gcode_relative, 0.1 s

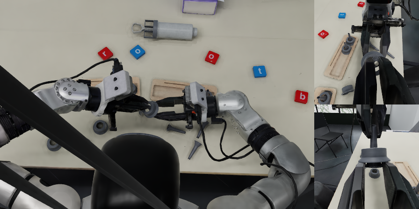R 265 -5 149, -12 99 -4, 99 12 3, 21. L 261 22 186, 16 -86 -48, -98 -18 1, 6. Camera -77 -31 955, 40 3 -91, 7 -100 0

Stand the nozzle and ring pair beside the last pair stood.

T1 G91 G1 X0.0 Y0.0 Z0.0 A0.0 B0.0 C0.0 S14.1
T2 G91 G1 X0.0 Y0.0 Z0.0 A0.0 B0.0 C0.0 S0.0
